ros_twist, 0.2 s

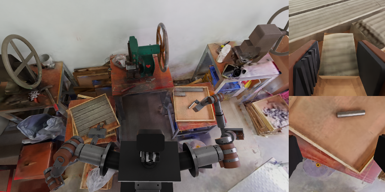R 453 -447 235, 26 1 -97, 62 -77 16, 72. L 325 443 43, 83 -2 -56, -3 -100 0, 34. Camera -127 24 1508, 47 0 -88, 1 -100 0

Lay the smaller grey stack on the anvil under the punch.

right_twist: {linear: {x: 0.000, y: 0.000, z: 0.000}, angular: {x: 0.00, y: 0.00, z: 0.00}}
right_gripper: {position: 0.072}
left_twist: {linear: {x: 0.003, y: 0.002, z: 0.133}, angular: {x: 0.00, y: 0.00, z: 0.00}}
left_gripper: {position: 0.000}
